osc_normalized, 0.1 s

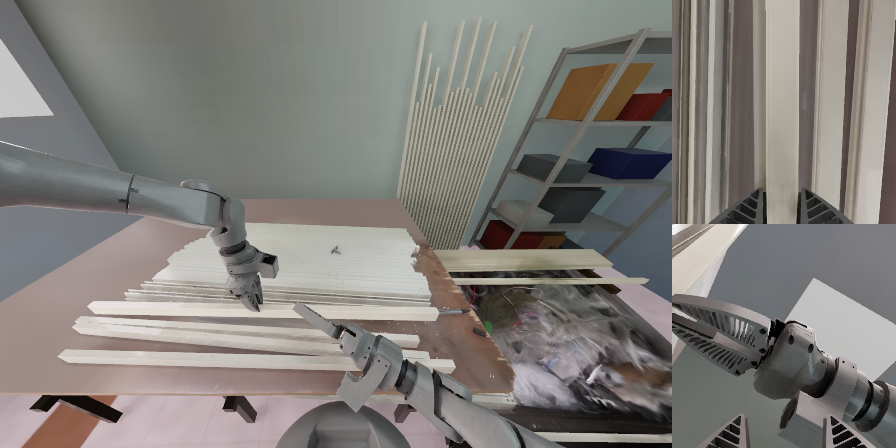R 329 108 224, 48 86 15, -47 12 87, 43. L 417 276 112, 0 -1 -100, -100 3 0, 18. Base. Camera 52 26 652, 84 0 -54, 0 -100 0

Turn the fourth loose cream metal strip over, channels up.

[0.001, 0.001, 0.013, -0.012, -0.053, 0.008, 0.27, -0.002, -0.013, 0.036, -0.010, 0.002, 0.002, 1.00, 0.000, 0.000, 0.000]
